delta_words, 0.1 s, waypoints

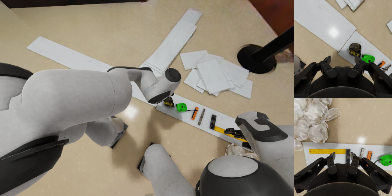R 552 666 -19, 0 100 0, -93 0 38, 55. L 104 658 227, 0 100 4, 98 -1 21, 85. Camera 830, 0 94 33, 100 0 0

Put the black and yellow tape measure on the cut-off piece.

R up 1 tipaway 0 open 1 L left 4 down 4 near 10 tipnear 2 open 1
